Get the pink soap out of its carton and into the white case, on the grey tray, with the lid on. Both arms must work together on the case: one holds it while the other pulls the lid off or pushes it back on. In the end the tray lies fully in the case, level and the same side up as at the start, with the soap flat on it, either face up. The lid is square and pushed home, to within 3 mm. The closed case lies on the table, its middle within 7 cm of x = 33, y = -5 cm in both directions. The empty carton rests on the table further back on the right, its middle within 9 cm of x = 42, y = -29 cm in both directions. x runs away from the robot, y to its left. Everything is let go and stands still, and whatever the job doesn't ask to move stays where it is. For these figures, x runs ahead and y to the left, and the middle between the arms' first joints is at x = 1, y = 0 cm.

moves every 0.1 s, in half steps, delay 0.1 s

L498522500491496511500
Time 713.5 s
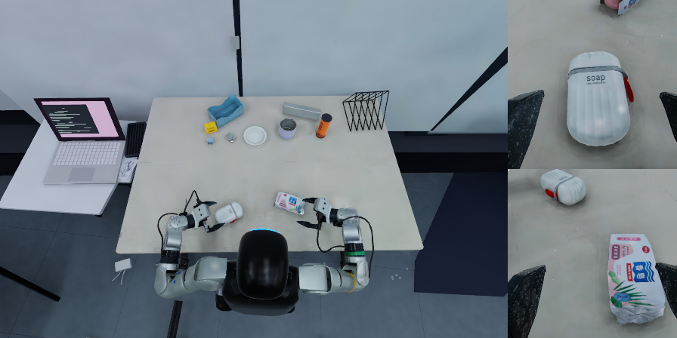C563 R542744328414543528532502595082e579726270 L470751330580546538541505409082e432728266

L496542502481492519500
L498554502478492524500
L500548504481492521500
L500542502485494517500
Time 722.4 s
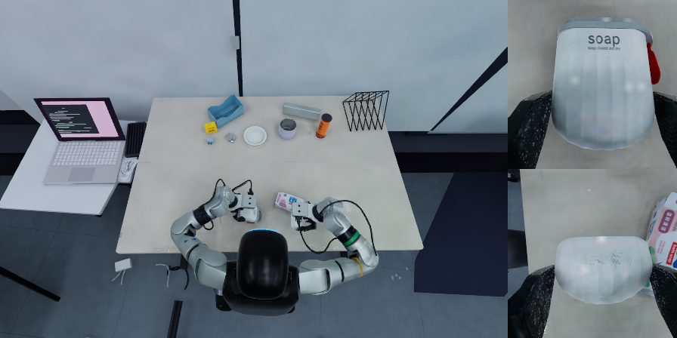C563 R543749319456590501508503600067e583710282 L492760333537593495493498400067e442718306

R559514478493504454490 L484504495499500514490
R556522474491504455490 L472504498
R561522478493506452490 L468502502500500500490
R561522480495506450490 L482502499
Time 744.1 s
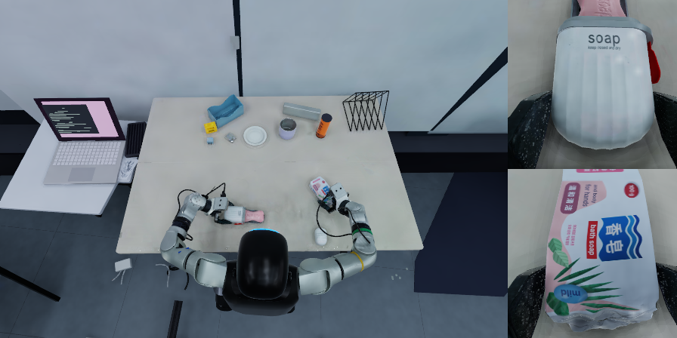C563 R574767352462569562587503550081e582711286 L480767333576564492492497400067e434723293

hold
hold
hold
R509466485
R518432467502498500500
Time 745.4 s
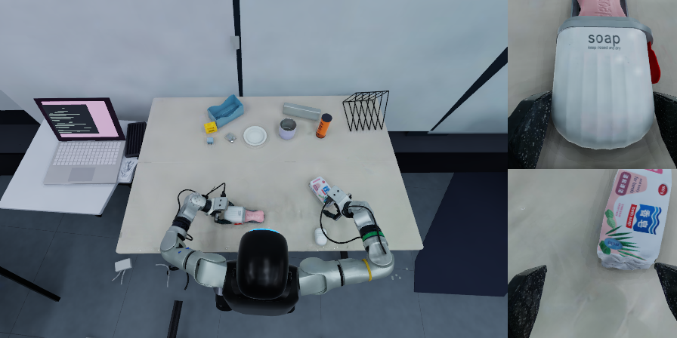C563 R572753334471588538568491573081e585694277 L480767333576564492492497400067e434723293

R489504453478472465500
R489506453478474465500
R489508455478474465500
R491510456478474465500
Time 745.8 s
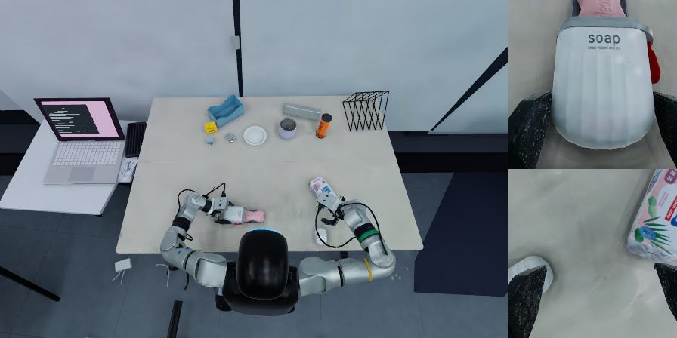C563 R570753326483596522553490584081e585692278 L480767333576564492492497400067e434723293

R489510457478472465500
R489512457480472465500
R491514456480474465500
R491514458480474465500
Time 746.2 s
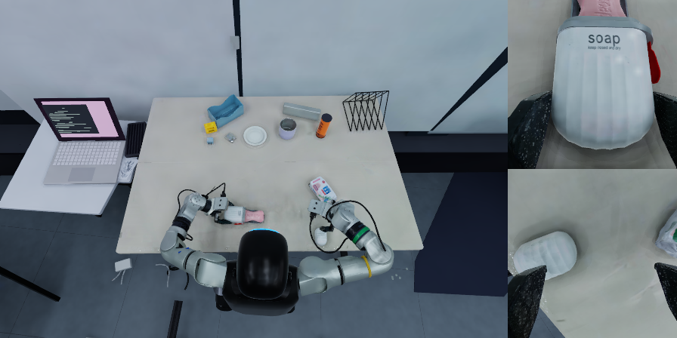C563 R568754320496599509538493592081e584693281 L480767333576564492492497400067e434723293

R493514460482474467500
R496512466484478471500
R498510472486482477500
R501506484493490484500
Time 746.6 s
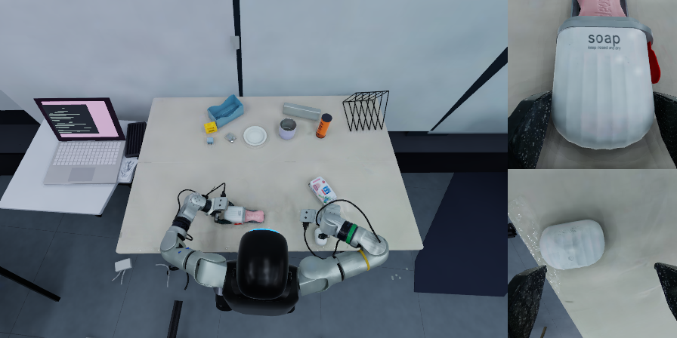C563 R566756314511599499523498597081e583694286 L480767333576564492492497400067e434723293

R501506486495492486500
R497506486495490486500
R495506486493488486500
R497506486493488486500
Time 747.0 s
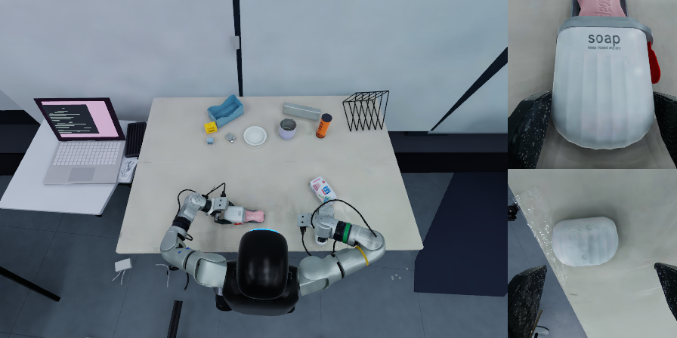C563 R566756311518598496517501598081e582694289 L480767333576564492492497400067e434723293

R497506486493488486500
R499504488495492488500
R502502494497496492500
hold
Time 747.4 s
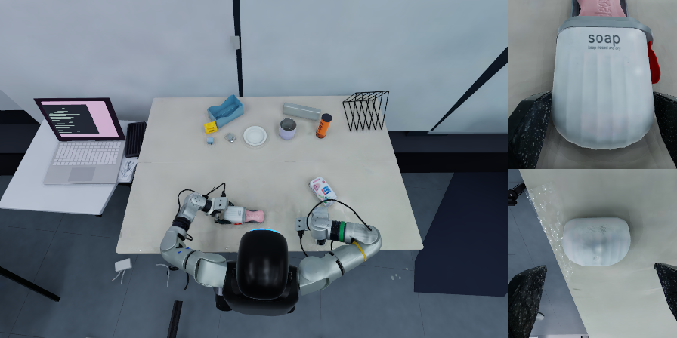C563 R566756309524597493513503599081e580695292 L480767333576564492492497400067e434723293

hold
hold
hold
hold
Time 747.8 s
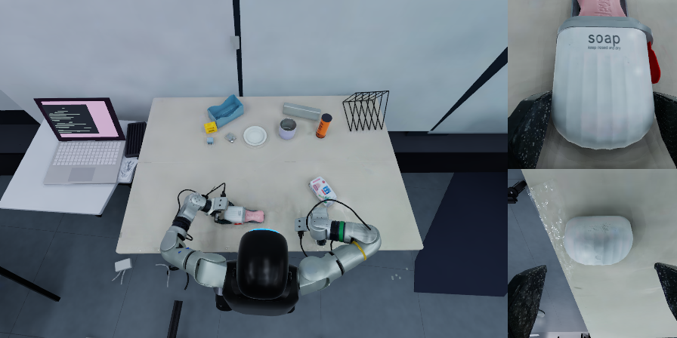C563 R566757309525597494513503599081e580695292 L480767333576564492492497400067e434723293

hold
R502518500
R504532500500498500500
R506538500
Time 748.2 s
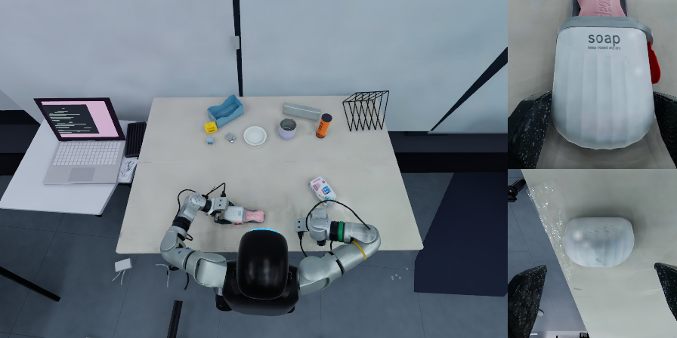C563 R566759308525596492512505599081e580696293 L480767333576564492492497400067e434723293

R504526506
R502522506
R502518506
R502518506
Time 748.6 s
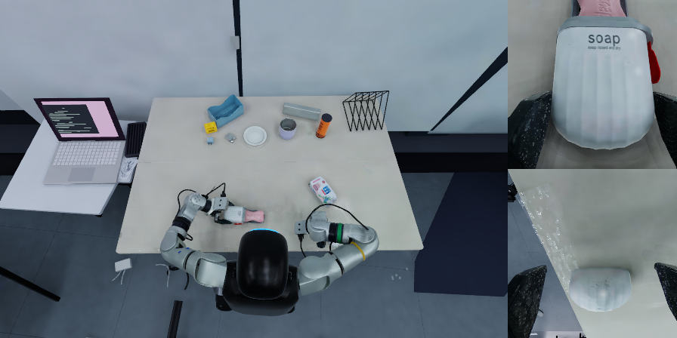C563 R567764308526596493512504599081e580699292 L480767333576564492492497400067e434723293

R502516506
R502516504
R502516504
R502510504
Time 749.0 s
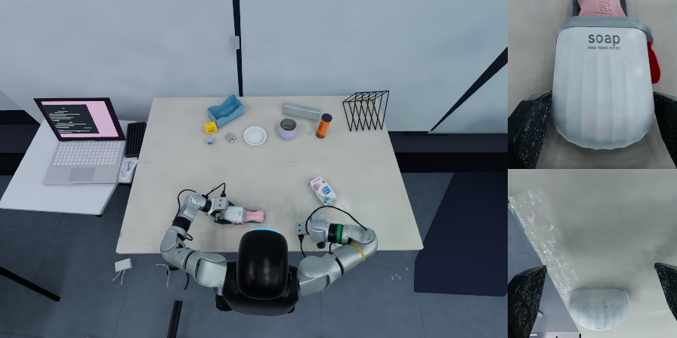C563 R568767308526596493512504599081e580701292 L480767333576564492492497400067e434723293

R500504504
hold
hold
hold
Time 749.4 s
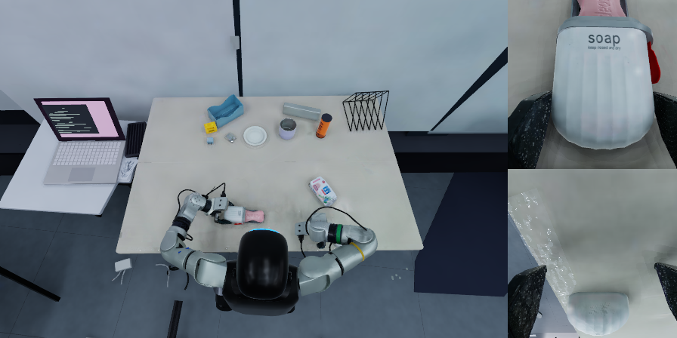C563 R568767309525597494511503599081e580699292 L480767333576564492492497400067e434723293

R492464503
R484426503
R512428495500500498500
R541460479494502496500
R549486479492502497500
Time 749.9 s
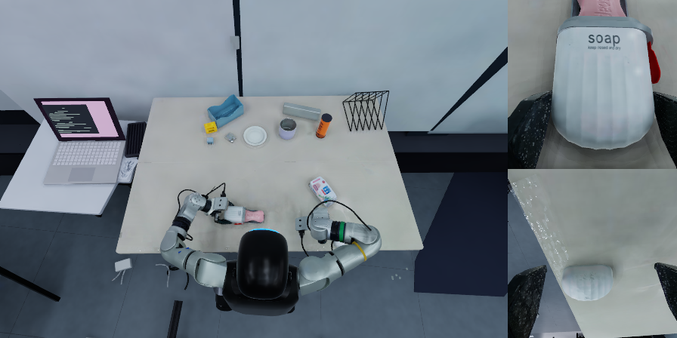C563 R570756310527596496513501599081e581694290 L480767333576564492492497400067e434723293

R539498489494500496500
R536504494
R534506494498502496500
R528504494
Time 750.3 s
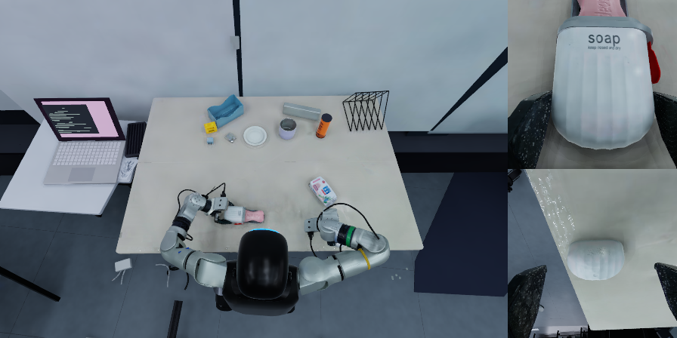C563 R576756308528596494513502599081e583691284 L480767333576564492492497400067e434723293

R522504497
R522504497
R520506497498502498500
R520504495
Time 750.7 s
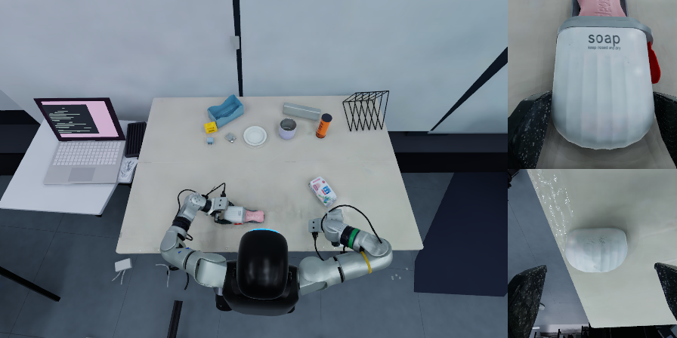C563 R580756308529596493514503599081e584690282 L480767333576564492492497400067e434723293

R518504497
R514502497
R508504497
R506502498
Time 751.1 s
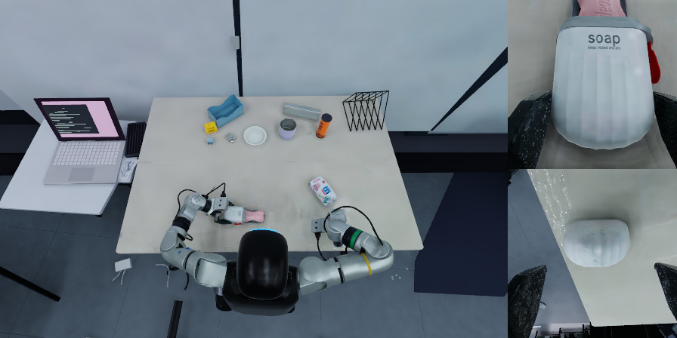C563 R582756308529595493514503599081e584690280 L480767333576564492492497400067e434723293

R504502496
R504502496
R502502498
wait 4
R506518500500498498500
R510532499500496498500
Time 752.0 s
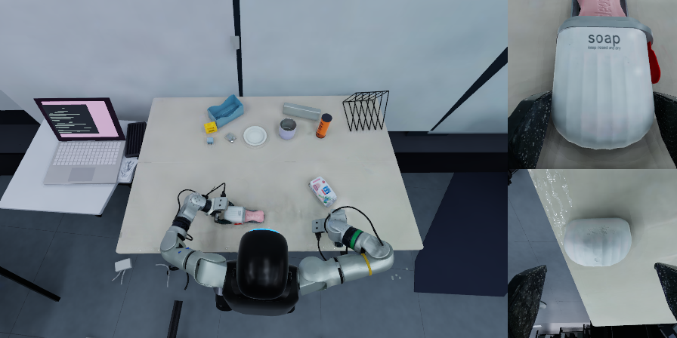C563 R583757307529595493514503599081e584691281 L480767333576564492492497400067e434723293

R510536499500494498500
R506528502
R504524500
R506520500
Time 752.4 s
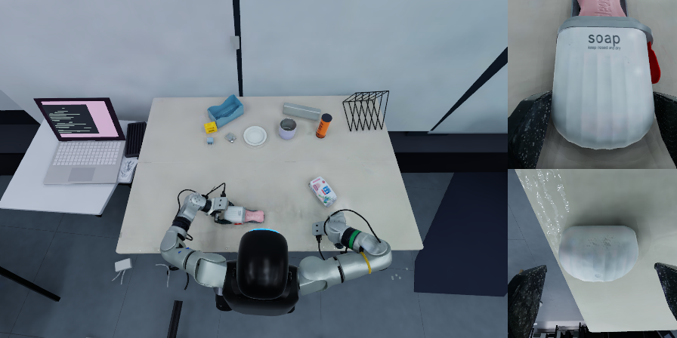C563 R584763307531595494512503599081e584693282 L480767333576564492492497400067e434723293

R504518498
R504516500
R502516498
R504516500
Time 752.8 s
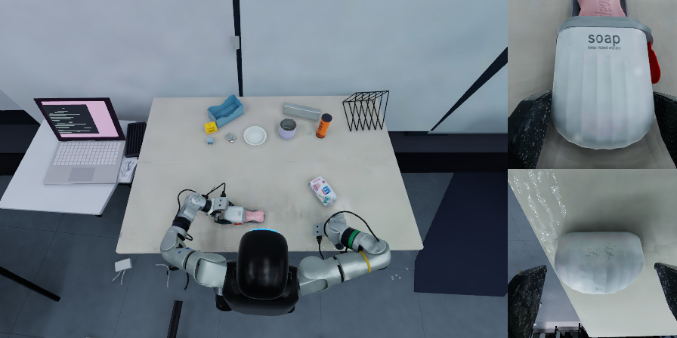C563 R585766307531595494512503599081e584694282 L480767333576564492492497400067e434723293

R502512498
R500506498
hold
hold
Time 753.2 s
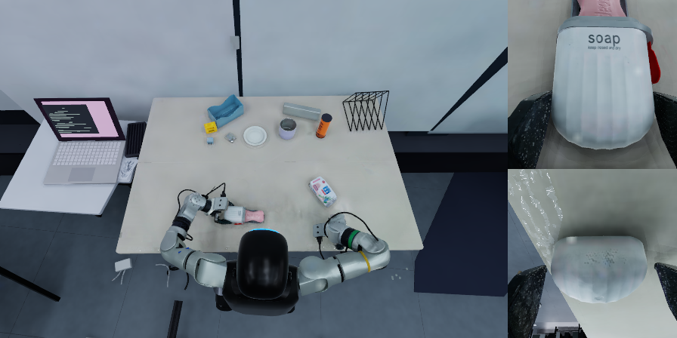C563 R586767307531595494512503599081e584694283 L480767333576564492492497400067e434723293

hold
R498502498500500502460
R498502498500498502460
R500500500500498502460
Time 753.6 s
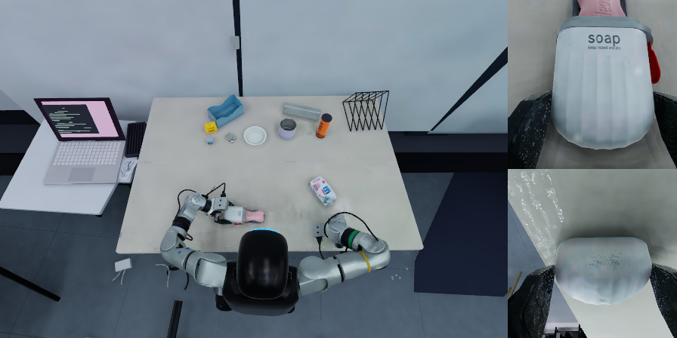C563 R586767307530595494511503599067e584694283 L480767333576564492492497400067e434723293

R500500500500500500460
R500500500500500500460
hold
R476476508501500514490
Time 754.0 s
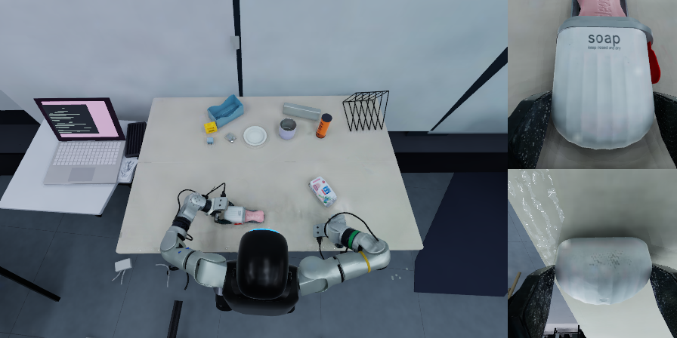C563 R586767307530595494511503599067e584694282 L480767333576564492492497400067e434723293

R455454513502500530490
R435450520503500542490
R425464523503496546490
R424474525505496548490
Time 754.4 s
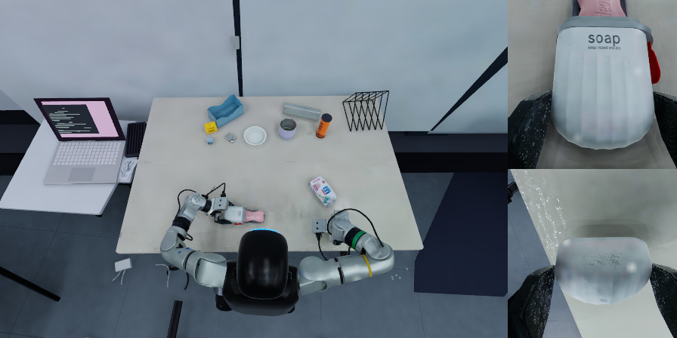C563 R577761309511599495511504599067e584691279 L480767333576564492492497400067e434723293

R428476527507500546490
R428478529507500548490
R428478531507500546490
R430480531507500548490
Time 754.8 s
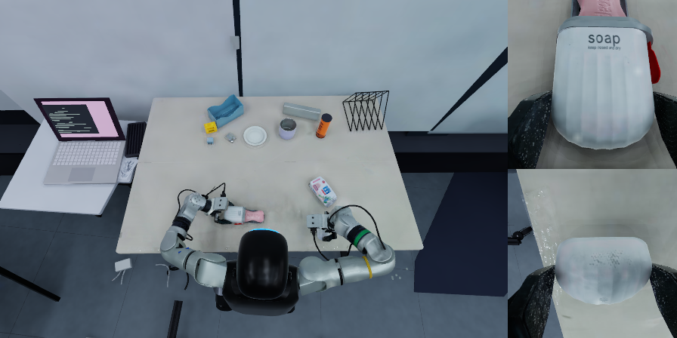C563 R565759313484599497510505599067e584690279 L480767333576564492492497400067e434723293

R430482529507500548490
R432486529507500548490
R430486531507500548490
R432490531507500548490
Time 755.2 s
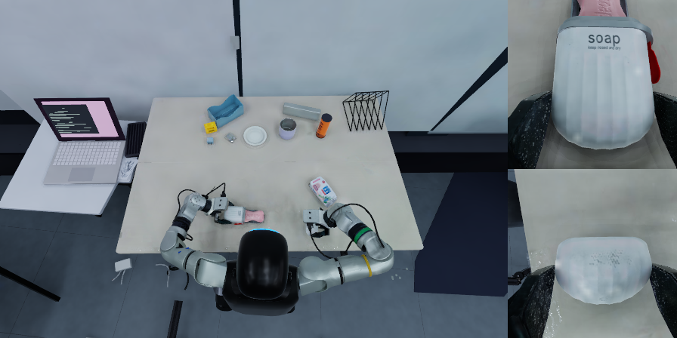C563 R552758316455589498509507599067e584693281 L480767333576564492492497400067e434723293

R434492532509500547490
R436494532509500547490
R438494534509502547490
R438496534509502547490
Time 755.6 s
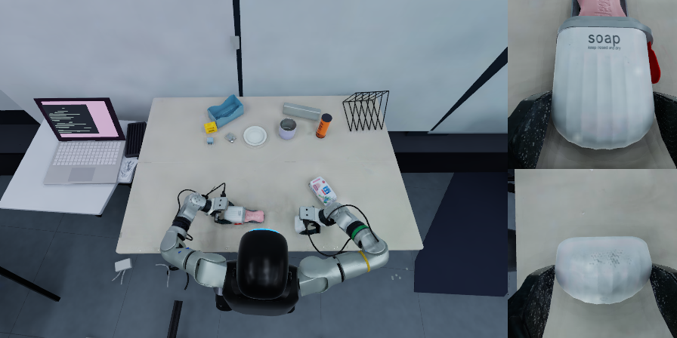C563 R542760319435576499507507600067e583698285 L480767333576564492492497400067e434723293

R442496536511504547490
R444498536511504545490
R446496538511504547490
R444496536511502547490e473574518
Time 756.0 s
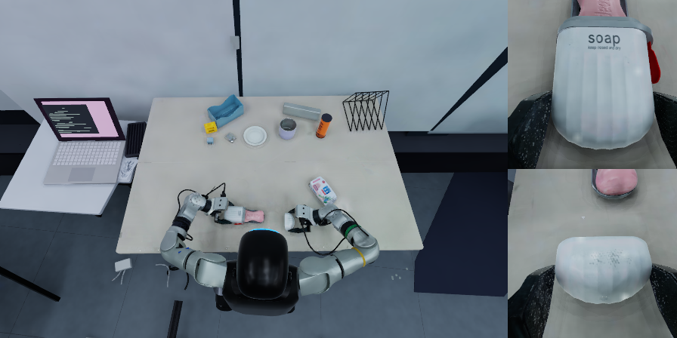C563 R531763323417556501506507600067e581708289 L480767333576564492492497400067e434723293

R452496535511504543490
R470490532510504529490
R480490529509504517490
R479496519505504512490
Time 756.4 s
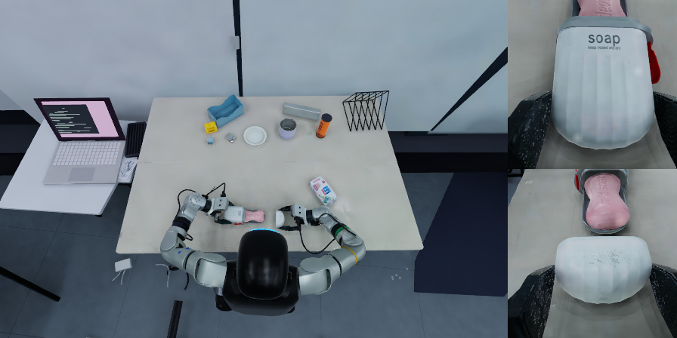C563 R523764326408539503506505600067e576718291 L480767333576564492492497400067e434723293

R477500514503502510490
R481498513505502508490
R483498513505502508490
R485498513504502506490
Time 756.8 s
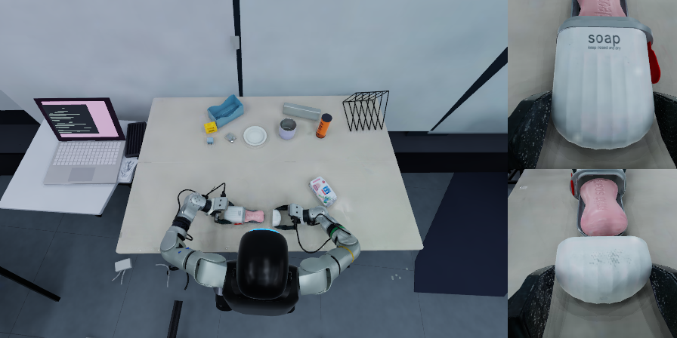C563 R519766327406534503505504600067e573721292 L480767333576564492492497400067e434723293

R485498511502502506490
R487500509
R487502509
R492502507
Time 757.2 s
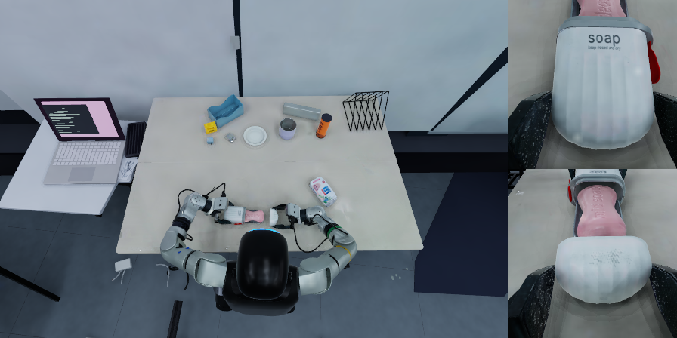C563 R517766328405532504505503600067e572723293 L480767333576564492492497400067e434723293

R496502504
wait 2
R500500504
R500500504
R500500504
R500500504
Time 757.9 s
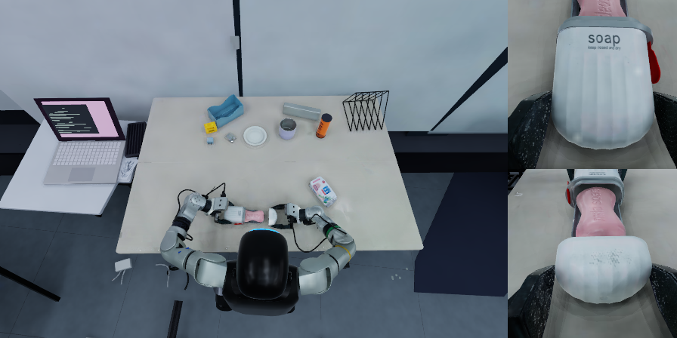C563 R516766328405532504505503600067e572723293 L480767333576564492492497400067e434723293

hold
hold
R482500503
R466498502
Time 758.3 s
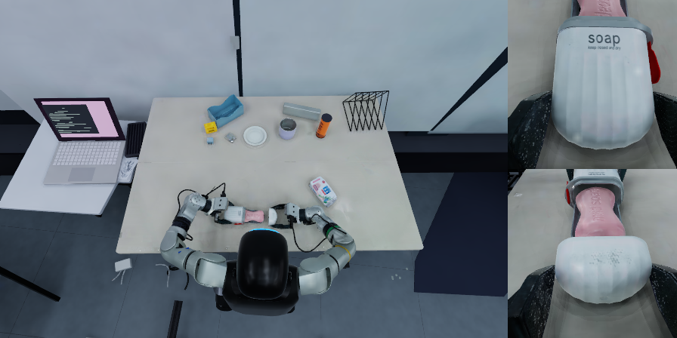C563 R516766329405532505507503600067e571723294 L480767333576564492492497400067e434723293

R456498499
R453500493
R451500493
R454498495
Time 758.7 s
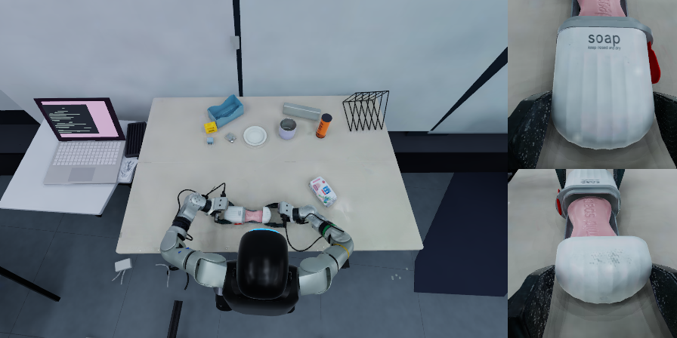C563 R508766330406532507508503600067e569723295 L480767333576564492492497400067e434723293

R454500495
R454500495
R454500495
R456500495
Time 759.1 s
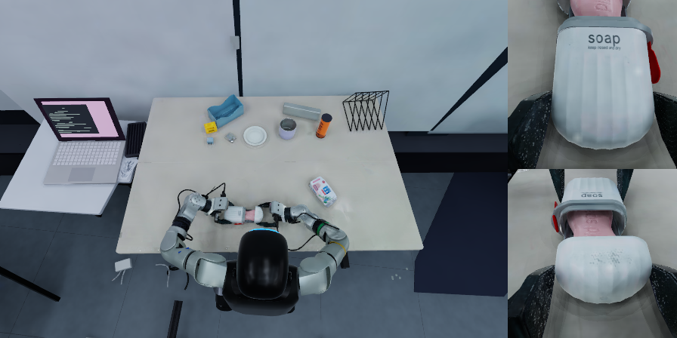C563 R500766331406532506508503600067e567724298 L480767333576564492492497400067e434723293

R470492496 L500494500502500496490
R484484495500492500490 L500488500501500492490
R494470496500488502490 L500476500501500486490
R494458498500484502490 L502464500499500480490e494490500
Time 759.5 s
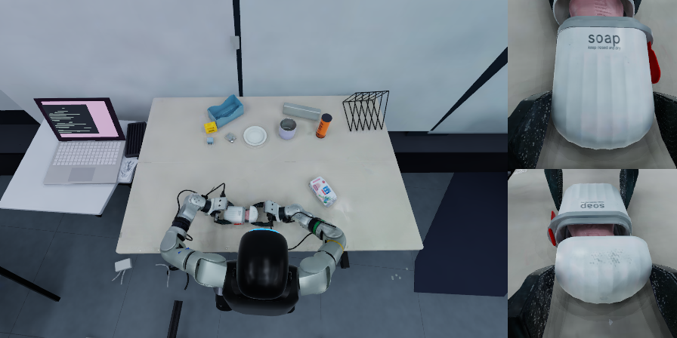C563 R497765331406535503504504600067e565723300 L480765332578562492492497400067e434722293

R494446502500484504490 L506454504500500474490e494488502
R492444503498484504490 L508454503500502474490
R494458500500490506490 L510466503503502480490
R494472500500494506490 L506478504503502490490
